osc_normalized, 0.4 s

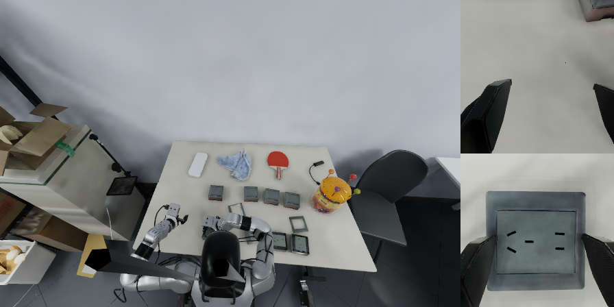R 228 85 52, 8 49 -87, 99 -15 1, 68. L 280 250 111, 71 -20 -67, -26 -97 0, 68. Camera -80 -26 1033, 65 3 -76, 5 -100 0

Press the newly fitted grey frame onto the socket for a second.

[0.005, 0.002, -0.006, 0.010, -0.007, 0.000, -0.70, 0.000, 0.000, 0.000, 0.000, 0.000, 0.000, -0.67]
